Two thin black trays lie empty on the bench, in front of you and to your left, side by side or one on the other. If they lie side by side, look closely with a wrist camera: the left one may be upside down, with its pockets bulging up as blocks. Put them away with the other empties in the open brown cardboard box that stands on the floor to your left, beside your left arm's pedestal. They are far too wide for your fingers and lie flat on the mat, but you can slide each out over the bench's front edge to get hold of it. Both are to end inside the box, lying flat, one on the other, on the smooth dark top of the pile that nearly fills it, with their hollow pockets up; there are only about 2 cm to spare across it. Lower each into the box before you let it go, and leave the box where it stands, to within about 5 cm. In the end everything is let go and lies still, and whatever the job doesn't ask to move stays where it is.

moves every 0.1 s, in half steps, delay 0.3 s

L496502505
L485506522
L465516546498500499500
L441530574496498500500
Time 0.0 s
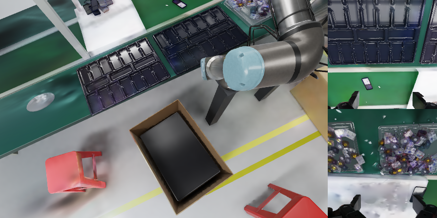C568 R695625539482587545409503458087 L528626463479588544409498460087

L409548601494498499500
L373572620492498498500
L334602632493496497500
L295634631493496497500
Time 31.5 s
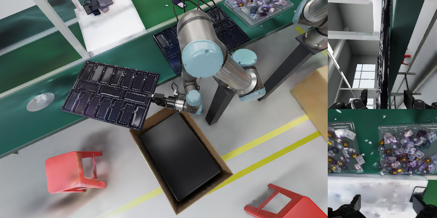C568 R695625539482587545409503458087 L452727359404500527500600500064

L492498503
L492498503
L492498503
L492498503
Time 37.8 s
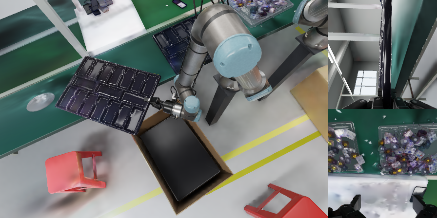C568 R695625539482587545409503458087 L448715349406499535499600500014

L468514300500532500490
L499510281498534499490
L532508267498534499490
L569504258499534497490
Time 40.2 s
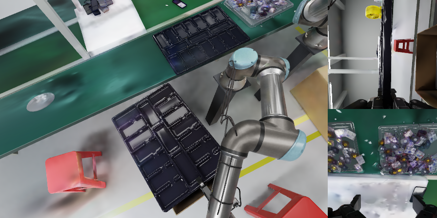C568 R695625539482587545409503458087 L520712243445503584501600498014

L510504498
L504504500
L502504501
hold
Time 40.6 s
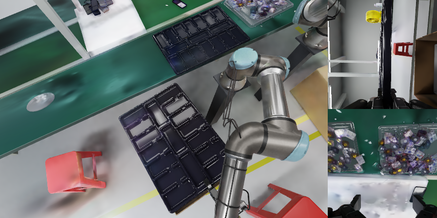C568 R695625539482587545409503458087 L527712241447503585502600497014

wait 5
L498512499498500499490
L497524496496500498490
L495536496493500497490
L495534496493500497490
L495538497493500497490
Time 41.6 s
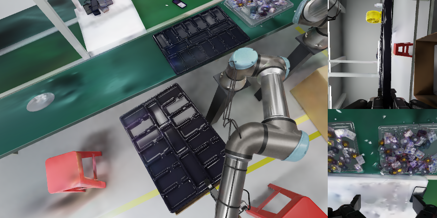C568 R695625539482587545409503458087 L527713241447503585502600498014

L495540497493500497490
L495542497491500496490
L495536496493500497490
L495538496491500496490
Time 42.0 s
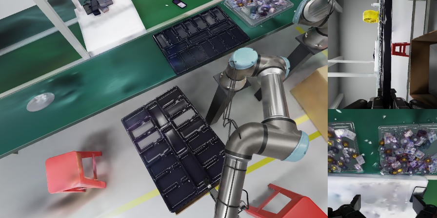C568 R695625539482587545409503458087 L527717241447506585503600495014

L494538495491500496490
L494540495491500496490
L495534496493500497490
L495534497491500496490
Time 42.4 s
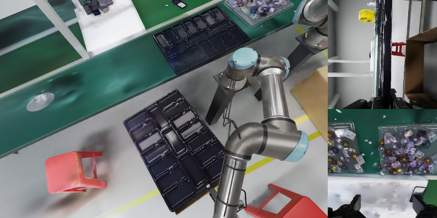C568 R695625539482587545409503458087 L527722241447509584505600492014

L496536498491500496490
L496540500489500495490
L496542500489502495490
L497542501487502494490
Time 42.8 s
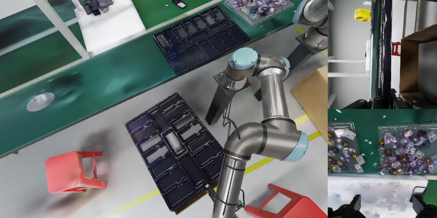C568 R695625539482587545409503458087 L526728241447513584507599490014

L497544501487502494490
L497544501488500492490
L496544500488500492490
L496544500488500492490
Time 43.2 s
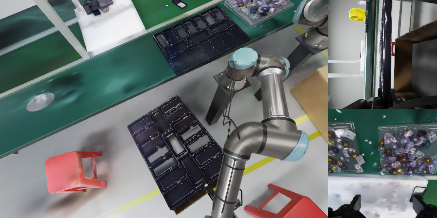C568 R695625539482587545409503458087 L526733241448517584509599486014

L495544502489500495490
L493542506489500495490
L492542507489500495490
L492534507491500496490
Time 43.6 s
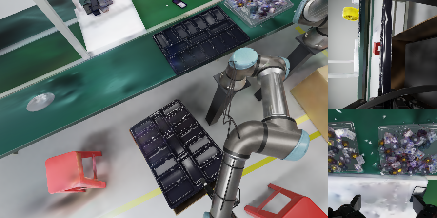C568 R695625539482587545409503458087 L526739241448522583512597481014

L491534509491500496490
L491536509491500496490
L490538511491500496490
L491534509493500497490
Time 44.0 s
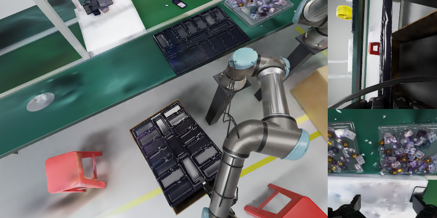C568 R695625539482587545409503458087 L525745242449527582515596478014

L492534507495500497490
L493536506
L494538504
L495534502
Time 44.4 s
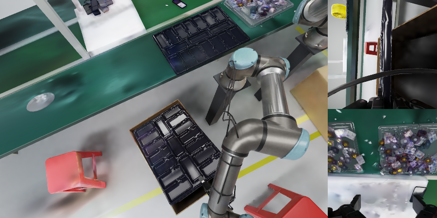C568 R695625539482587545409503458087 L524750244449530581516595475014

L495540502498500499490
L495538502
L495540502
L495538502
